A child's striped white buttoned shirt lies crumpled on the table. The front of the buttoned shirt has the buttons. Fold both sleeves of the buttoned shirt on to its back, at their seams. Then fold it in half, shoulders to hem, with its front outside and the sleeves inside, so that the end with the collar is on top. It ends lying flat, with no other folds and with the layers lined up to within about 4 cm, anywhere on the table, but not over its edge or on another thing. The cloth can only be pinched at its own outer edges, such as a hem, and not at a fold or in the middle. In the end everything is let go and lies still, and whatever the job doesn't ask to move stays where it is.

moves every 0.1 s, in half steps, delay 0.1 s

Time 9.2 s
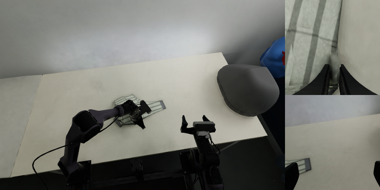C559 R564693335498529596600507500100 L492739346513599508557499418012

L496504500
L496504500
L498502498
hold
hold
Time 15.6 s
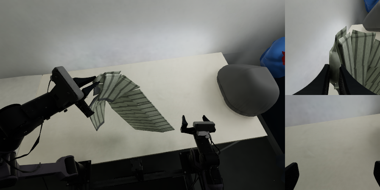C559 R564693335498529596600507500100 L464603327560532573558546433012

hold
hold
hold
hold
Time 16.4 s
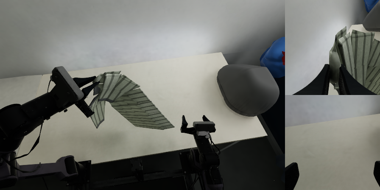C559 R564693335498529596600507500100 L464603327560532573558546433012

hold
hold
hold
hold
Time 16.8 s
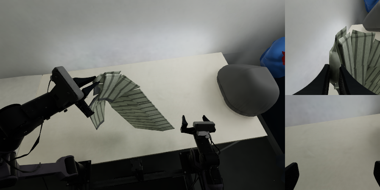C559 R564693335498529596600507500100 L464603327560532573558546433012

hold
hold
hold
hold
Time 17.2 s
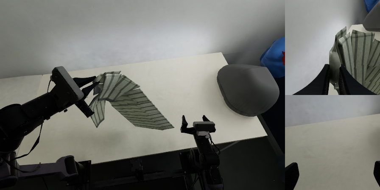C559 R564693335498529596600507500100 L464603327560532573558546433012

hold
hold
hold
hold
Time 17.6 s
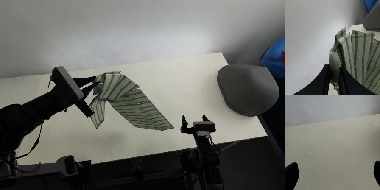C559 R564693335498529596600507500100 L464603327560532573558546433012

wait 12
L502522522496492506490
L505546543493486509490
L507564557489480513490
L515574563487482513490
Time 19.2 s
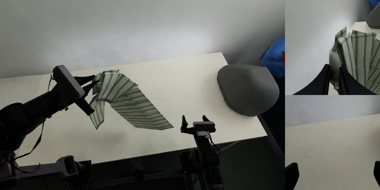C559 R564693335498529596600507500100 L463606330555534576561546435012

L517576564487482513490
L519576566487484513490
L523578568487486513490
L521574568489488511490
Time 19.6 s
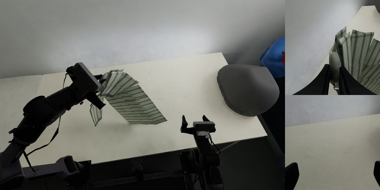C559 R564693335498529596600507500100 L465618341544544578564546438012

L524576572489490513490
L528580575489492513490
L530582577491494513490
L532584577491494515490
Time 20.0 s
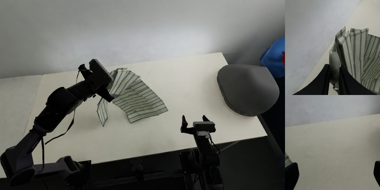C559 R564693335498529596600507500100 L468630352536552578565546439012

L532584577491496517490
L532584577490498519490
L538592581488500523490
L543598584488504527490
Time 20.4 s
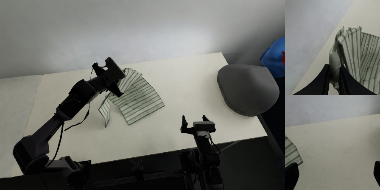C559 R564693335498529596600507500100 L472644364529560575563547438012

L547600584487504531490
L550602582487506533490
L550604580487506531490
L542608580487506533490
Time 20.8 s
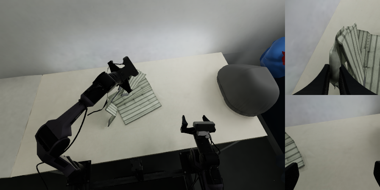C559 R564693335498529596600507500100 L481661378521569569554551433012

L528614575487504531490
L514620569486502529490
L505626565484500525490
L501628562482500521490
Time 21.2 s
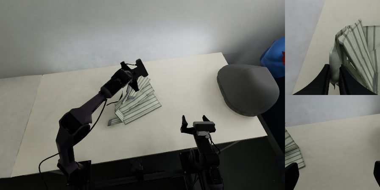C559 R564693335498529596600507500100 L487681390513576563545552428012

L497630558483500517490
L498632554483500513490
L497636542483502509490
L497638536484502505490
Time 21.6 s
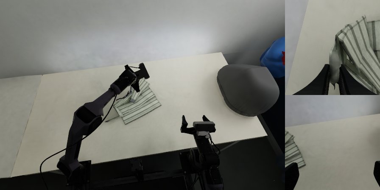C559 R564693335498529596600507500100 L486702400506582556542549424012

L498624526486504503490
L498610520488502501490
L499586510490502501490
L502568504492502501490
